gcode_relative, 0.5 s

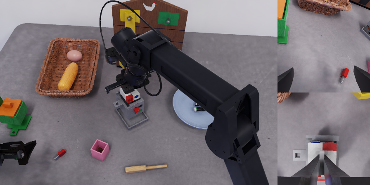R 393 55 131, 29 22 -93, 59 -81 0, 6. L 204 338 82, 77 -33 -55, -11 -91 40, 85. Camera -131 -16 743, 64 5 -77, 9 -100 0

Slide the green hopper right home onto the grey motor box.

T1 G91 G1 X-0.5 Y0.2 Z-0.8 A0.0 B0.0 C0.0 S0.0
T2 G91 G1 X40.5 Y65.1 Z-7.5 A16.2 B-11.0 C3.1 S86.2
